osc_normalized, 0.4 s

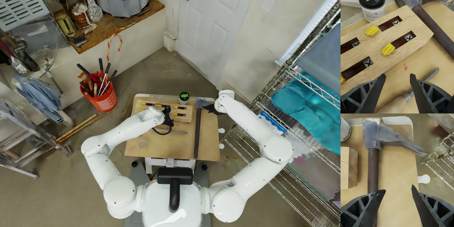R 516 -260 186, 26 -1 -96, -8 -100 -1, 43. L 487 18 128, 37 -38 -84, -65 -76 6, 40. Camera -31 25 1220, 45 -1 -89, 3 -100 2

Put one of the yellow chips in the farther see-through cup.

[0.000, 0.000, 0.000, 0.000, 0.000, 0.000, -0.04, 0.273, -0.136, -0.097, 0.112, 0.153, 0.869, 0.03]
